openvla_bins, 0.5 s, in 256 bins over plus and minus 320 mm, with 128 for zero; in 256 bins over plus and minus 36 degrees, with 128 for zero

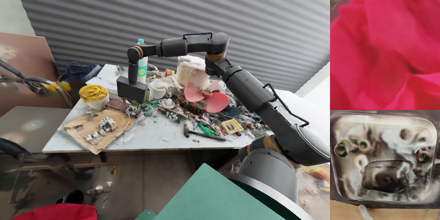R -190 -29 634, -25 68 69, 95 33 2, 72. L -696 610 405, -55 27 79, 71 -35 61, 72. Base. Head -42 45. Camera 511, 21 -75 -63

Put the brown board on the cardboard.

130 121 123 128 128 129 255 128 128 128 128 128 128 255 128 128 128 128 128
